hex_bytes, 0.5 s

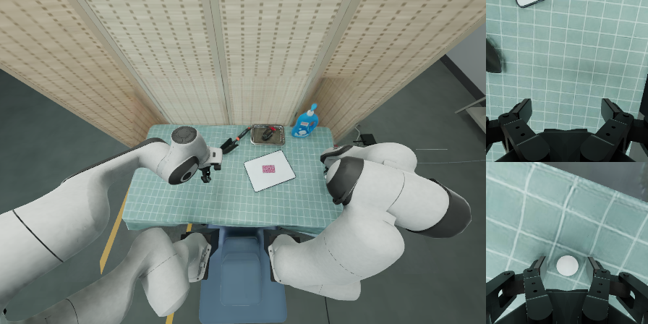R 554 874 256, 0 100 0, 29 0 -96, 50. L -177 655 225, -2 100 1, 4 1 -100, 85. Camera 891, -1 92 38, 100 1 0

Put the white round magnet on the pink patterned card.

7FF7FE7FE8008008006827FC7FC7FA800800800010
